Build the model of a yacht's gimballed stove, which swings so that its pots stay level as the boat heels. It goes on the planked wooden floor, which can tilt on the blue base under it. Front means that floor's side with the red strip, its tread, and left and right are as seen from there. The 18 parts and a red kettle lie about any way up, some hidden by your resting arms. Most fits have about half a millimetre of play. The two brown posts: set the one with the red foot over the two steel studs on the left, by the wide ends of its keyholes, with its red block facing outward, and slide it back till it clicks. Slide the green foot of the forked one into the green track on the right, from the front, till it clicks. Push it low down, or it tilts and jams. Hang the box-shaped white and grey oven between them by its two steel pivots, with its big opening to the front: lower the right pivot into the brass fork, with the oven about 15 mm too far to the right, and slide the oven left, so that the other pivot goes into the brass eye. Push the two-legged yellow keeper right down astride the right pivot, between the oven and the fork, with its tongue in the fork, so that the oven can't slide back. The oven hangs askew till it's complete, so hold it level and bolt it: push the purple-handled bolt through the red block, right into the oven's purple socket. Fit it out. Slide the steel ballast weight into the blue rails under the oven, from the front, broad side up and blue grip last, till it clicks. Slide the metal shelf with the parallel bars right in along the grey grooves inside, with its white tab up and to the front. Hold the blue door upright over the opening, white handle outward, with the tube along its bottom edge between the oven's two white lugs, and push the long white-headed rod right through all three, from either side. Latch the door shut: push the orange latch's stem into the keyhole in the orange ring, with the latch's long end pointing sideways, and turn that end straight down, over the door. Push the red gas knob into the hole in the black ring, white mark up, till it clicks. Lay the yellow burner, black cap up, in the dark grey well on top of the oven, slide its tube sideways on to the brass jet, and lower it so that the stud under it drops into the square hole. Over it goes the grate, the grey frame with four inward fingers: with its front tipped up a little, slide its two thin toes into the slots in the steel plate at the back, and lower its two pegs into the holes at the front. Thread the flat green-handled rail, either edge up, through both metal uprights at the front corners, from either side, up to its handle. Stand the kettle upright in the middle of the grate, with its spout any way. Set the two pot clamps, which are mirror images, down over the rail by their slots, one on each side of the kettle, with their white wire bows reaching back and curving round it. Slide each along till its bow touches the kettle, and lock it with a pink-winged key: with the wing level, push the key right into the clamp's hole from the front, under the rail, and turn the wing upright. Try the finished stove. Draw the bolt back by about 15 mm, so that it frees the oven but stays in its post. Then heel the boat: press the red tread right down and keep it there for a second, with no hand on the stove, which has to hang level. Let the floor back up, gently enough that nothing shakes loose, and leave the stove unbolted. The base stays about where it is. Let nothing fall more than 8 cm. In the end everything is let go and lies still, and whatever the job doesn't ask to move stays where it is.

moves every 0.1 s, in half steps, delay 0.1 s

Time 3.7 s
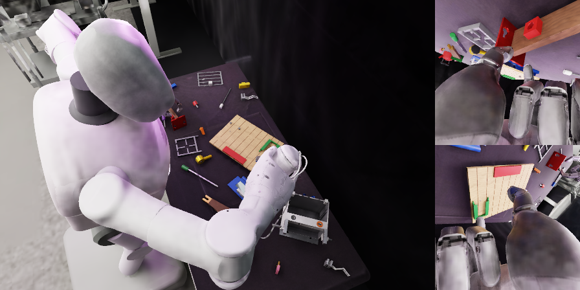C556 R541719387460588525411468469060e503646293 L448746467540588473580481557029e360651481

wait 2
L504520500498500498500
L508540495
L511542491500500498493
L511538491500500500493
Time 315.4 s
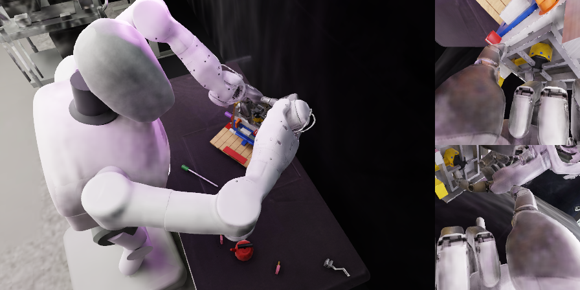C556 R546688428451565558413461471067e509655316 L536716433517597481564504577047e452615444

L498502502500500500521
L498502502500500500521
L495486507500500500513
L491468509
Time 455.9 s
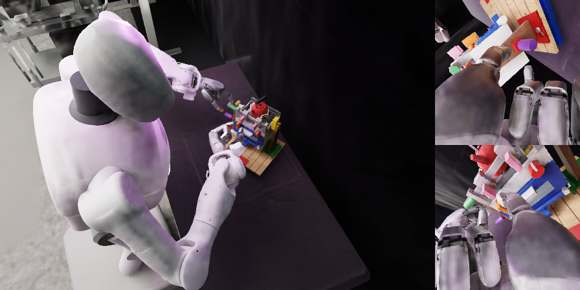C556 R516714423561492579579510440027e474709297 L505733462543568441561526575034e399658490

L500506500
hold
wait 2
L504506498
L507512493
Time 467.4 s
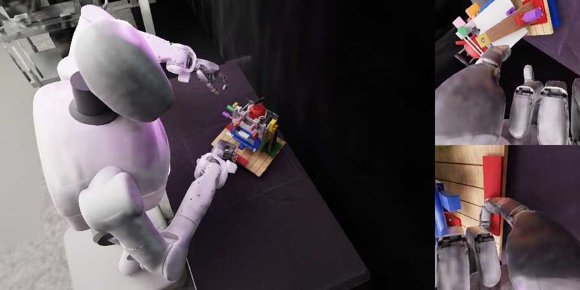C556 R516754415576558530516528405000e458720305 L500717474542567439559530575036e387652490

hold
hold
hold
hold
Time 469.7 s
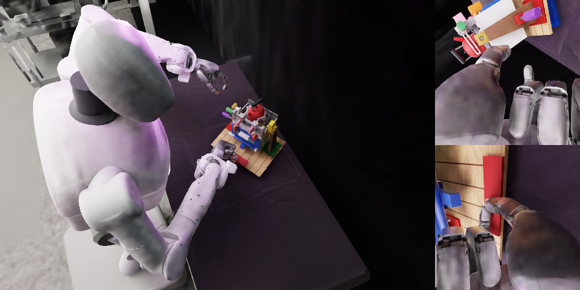C556 R516755415576558530516528405000e458720306 L500717474542567439559530575036e387652490

R502506500
hold
R502502500
R502504500
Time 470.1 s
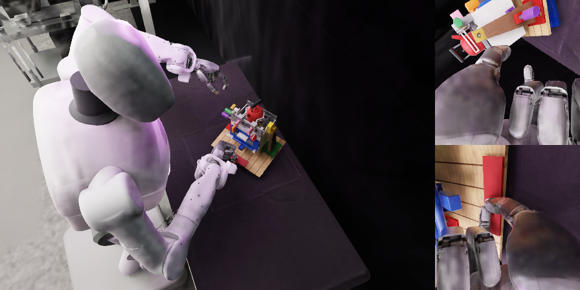C556 R516756415576558530516528405000e457720306 L500717474542567439559530575036e387652490

hold
R502502500
hold
hold
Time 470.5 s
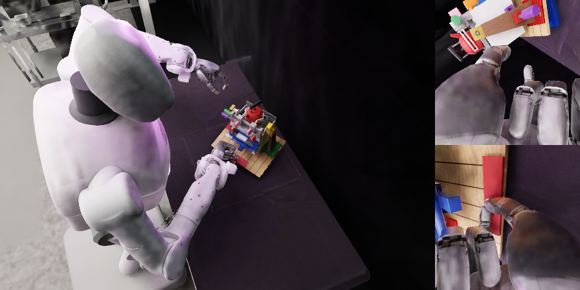C556 R516757415576558530516528405000e457720306 L500717474542567439559530575036e387652490

hold
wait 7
R500500500
R500502500
R502502500
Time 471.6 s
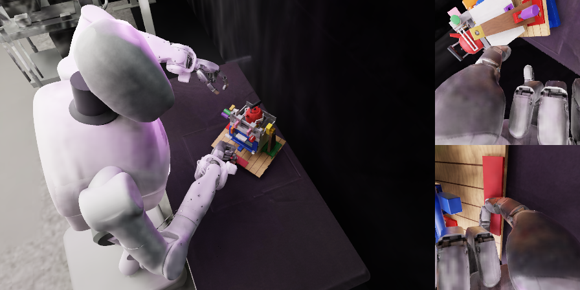C556 R516757415576558530516528405000e457720306 L500717474542567439559530575036e387652490

R500502500
R500502500
hold
hold
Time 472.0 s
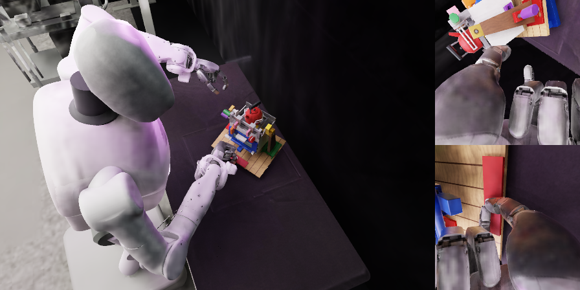C556 R516757415576558530516528405000e457720306 L500717474542567439559530575036e387652490

hold
hold
hold
hold
R500502500
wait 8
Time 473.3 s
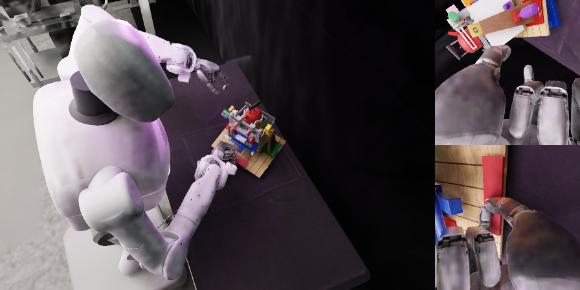C556 R516757415576557530516528405000e457720306 L500717474542567439559530575036e387652490

hold
hold
hold
hold
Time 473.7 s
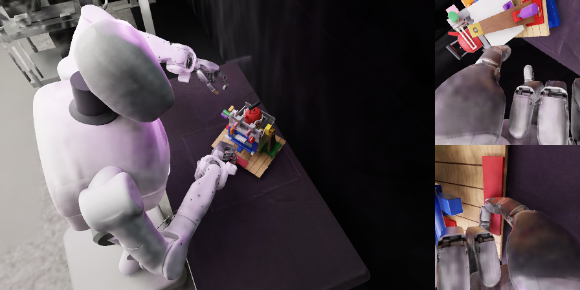C556 R516757415576557530516528405000e457720306 L500717474542567439559530575036e387652490

hold
hold
hold
hold
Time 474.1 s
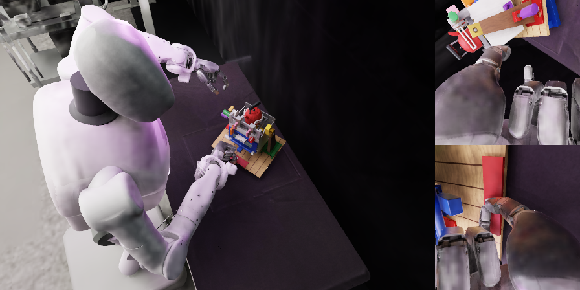C556 R516757415576557530516528405000e457720306 L500717474542567439559530575036e387652490

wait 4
R500498500
hold
R500496500
R500496500
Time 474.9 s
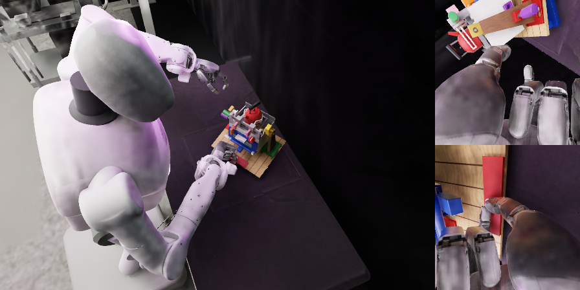C556 R516757415576557530516528405000e457720306 L500717474542567439559530575036e387652490

R500494500
R500492500
R500490500
R500490500
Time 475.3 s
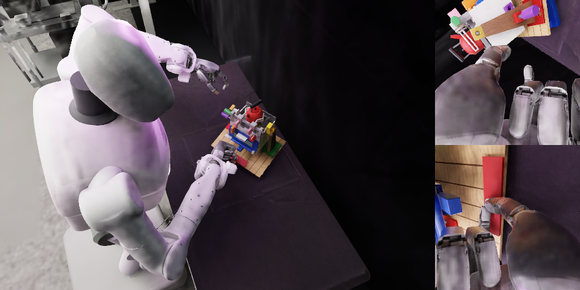C556 R516756415576558530516528405000e457720306 L500717474542567439559530575036e387652490

R500492500
R500492500
R502490502
R502492502
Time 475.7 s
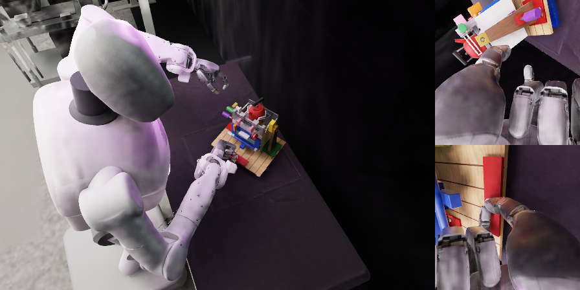C556 R516755415576557530516528405000e458720306 L500717474542567439559530575036e387652490

R500492502
R500490500
R500492500
R500494502
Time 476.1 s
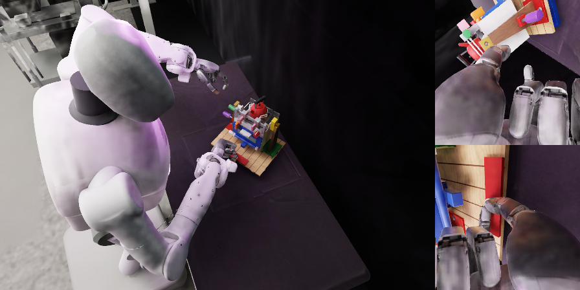C556 R516753415576557530516528405000e458720306 L500717474542567439559530575036e387652490

R500494502
R500494502
R500494502
R500494502
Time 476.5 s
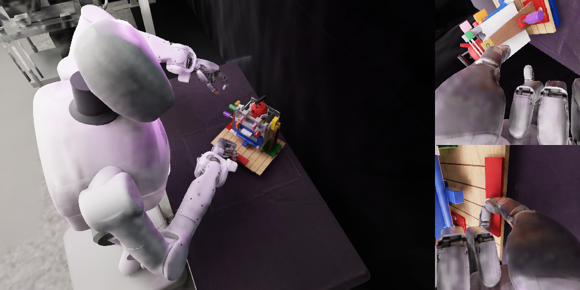C556 R516752415576558530516528405000e458720306 L500717474542567439559530575036e387652490

R500496502
R500496500
R500490500e510496495
R500486500
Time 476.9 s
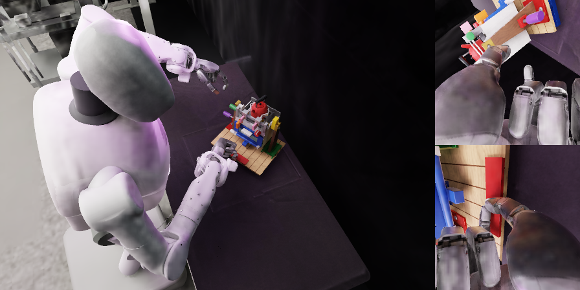C556 R516752415576558530516528405000e458719305 L500717474542567439559530575036e387652490

R494472499500500500530
R483460496500500500530
R471462489502500500520
R458466484
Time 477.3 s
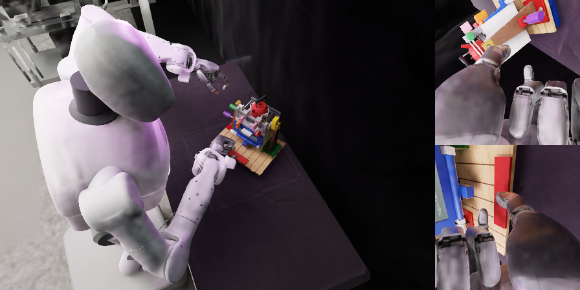C556 R514745414576558530516528405026e459719303 L500717474542567439559530575036e387652490

R456466482
R454466482e503490470
R467476487e512488475
R479482492
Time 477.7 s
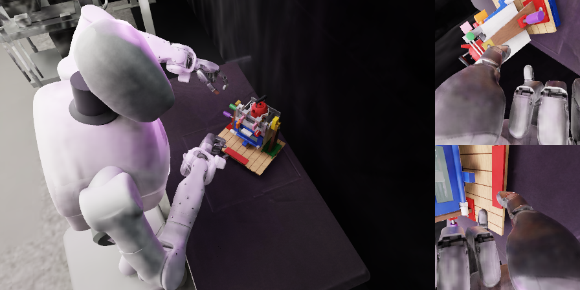C556 R505739411576558530515528405027e457718298 L500717474542567439559530575036e387652490

R490490497
R496498500
hold
hold
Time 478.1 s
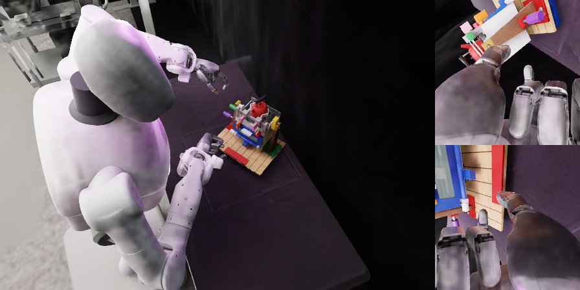C556 R503737410576558530515528405027e457717296 L500717474542567439559530575036e387652490

hold
hold
hold
hold
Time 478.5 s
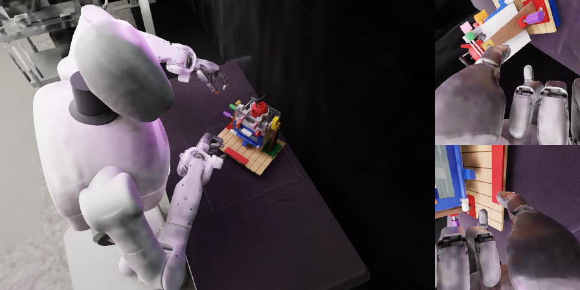C556 R503737410576558530516528405027e457717296 L500717474542567439559530575036e387652490

hold
hold
hold
hold
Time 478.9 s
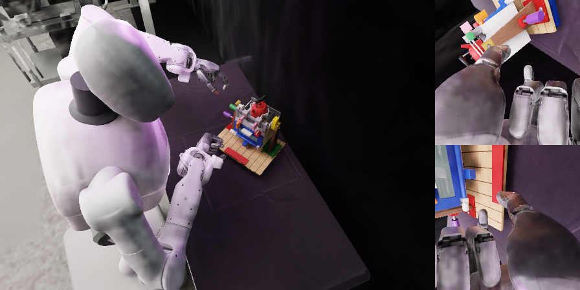C556 R503737410576557530516528405027e457717296 L500717474542567439559530575036e387652490

hold
hold
hold
